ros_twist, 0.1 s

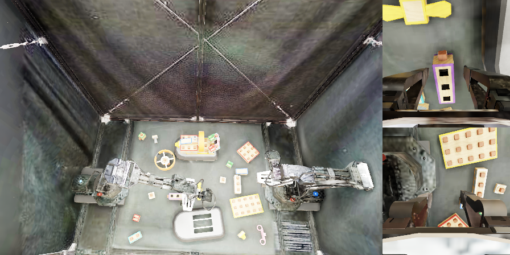R 1 -334 197, -1 0 -100, 0 100 0, 45. L -47 63 48, 0 18 -98, -100 6 1, 52. Camera -219 19 1228, 44 2 -90, 3 -100 0

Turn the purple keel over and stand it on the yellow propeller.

right_twist: {linear: {x: 0.000, y: 0.000, z: 0.000}, angular: {x: 0.00, y: 0.00, z: 0.00}}
right_gripper: {position: 0.046}
left_twist: {linear: {x: 0.000, y: 0.002, z: -0.024}, angular: {x: 0.00, y: 0.00, z: 0.00}}
left_gripper: {position: 0.053}
